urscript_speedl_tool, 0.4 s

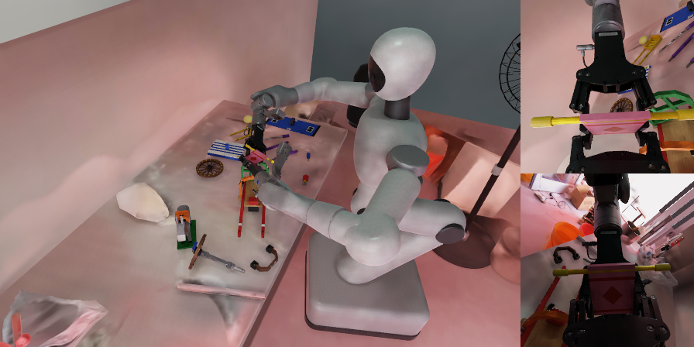R -22 749 947, -9 28 -96, -72 -68 -13, 58. L -43 773 941, -35 20 91, 72 68 13, 58. Camera 1016, 0 66 75, 100 0 0

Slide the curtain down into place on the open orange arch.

speedl(in_tool([0.000, 0.001, -0.002, -0.02, 0.02, 0.00]), a=5) # right
rq_move(6) # right
speedl(in_tool([0.005, 0.003, 0.002, 0.00, 0.01, 0.00]), a=5) # left
rq_move(195) # left
